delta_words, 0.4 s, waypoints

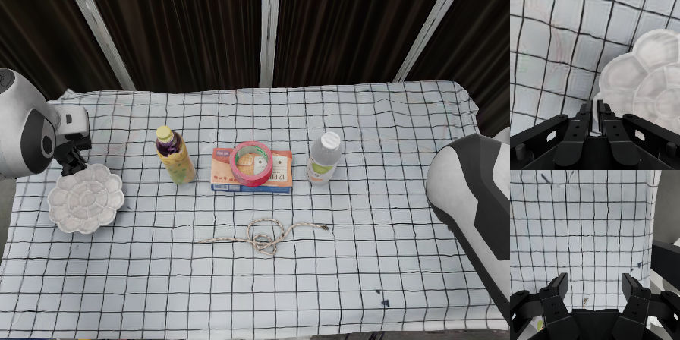R 341 627 203, 0 100 0, 0 0 -100, 63. L -437 817 380, -2 100 2, 25 2 -97, 6. Camera 877, -1 92 40, 100 1 0

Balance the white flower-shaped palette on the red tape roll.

R tipaway 0 open 1 L right 7 up 15 near 9 tipnear 1 tipright 1 close 6
